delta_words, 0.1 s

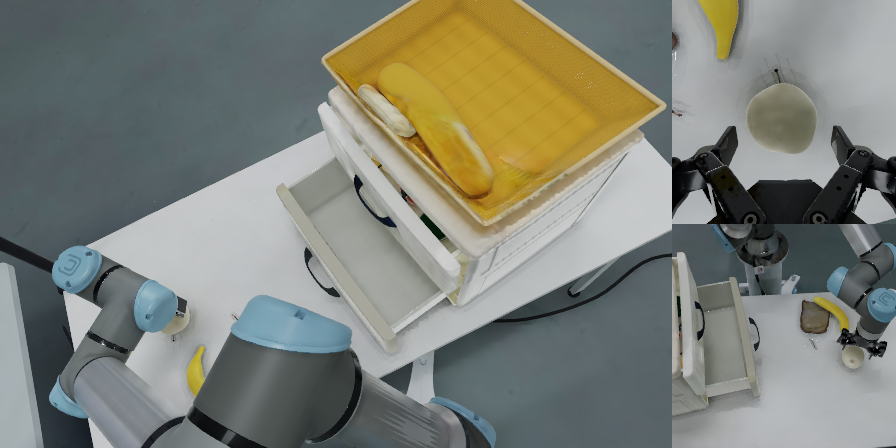R -526 980 245, 0 100 0, -100 0 2, 88. Camera 1053, -14 91 40, 99 15 0

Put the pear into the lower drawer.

R down 15 close 1
